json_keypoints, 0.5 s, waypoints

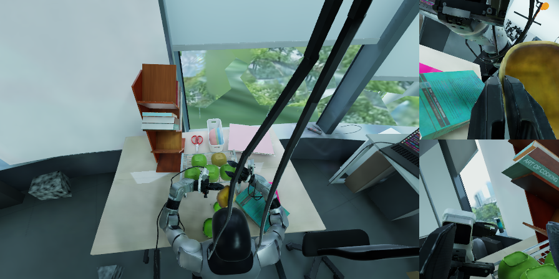R 339 -36 319, 34 86 38, 93 -24 -29, 69. L 269 -4 266, -12 -99 2, -88 12 45, 2. Camera -115 66 1021, 67 -3 -74, -6 -100 -1
{"right": {"points": [298.2, -139.9, 274.3, 297.6, -25.8, 332.2, 380.0, -47.0, 306.7]}, "left": {"points": [283.6, 114.7, 262.7, 258.9, -3.0, 270.8, 278.5, -5.7, 260.7]}}

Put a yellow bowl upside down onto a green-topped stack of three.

{"right": {"points": [242.4, -134.8, 265.2, 252.1, -53.7, 363.7, 331.8, -66.9, 326.6]}, "left": {"points": [318.9, 124.2, 296.9, 304.2, 16.9, 349.5, 321.9, 12.3, 341.3]}}
